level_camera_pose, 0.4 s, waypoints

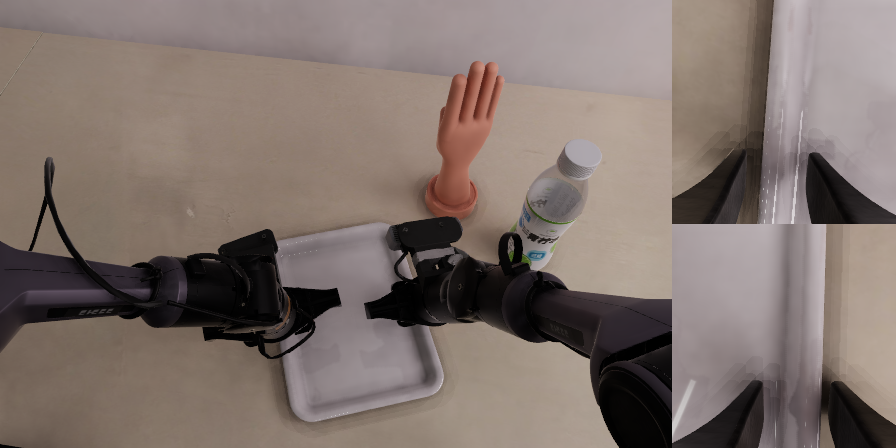R 102 675 310, -21 91 37, 96 12 24, 35. L -71 672 279, 6 96 27, 97 -12 23, 35. Camera 694, 0 84 54, 100 0 0
R525669328479591537596512524035 L482668320506596527597488523035

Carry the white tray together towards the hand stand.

R529655322479591537597514521035 L481653316506596527597488522035
